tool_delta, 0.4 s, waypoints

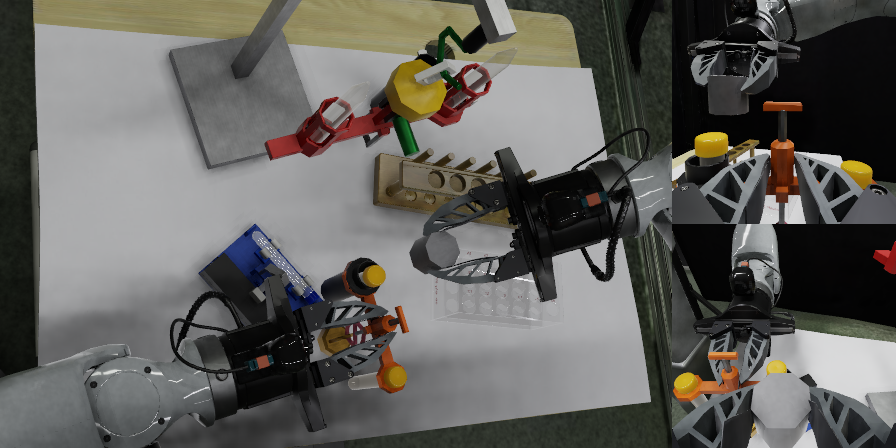R 377 688 181, -83 50 -25, -29 -1 96, 35. L 337 740 112, 95 -6 31, 31 0 -95, 16. Camera 924, 35 90 26, 93 -37 0

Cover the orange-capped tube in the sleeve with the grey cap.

R509496520501500500465 L500500500499501500484
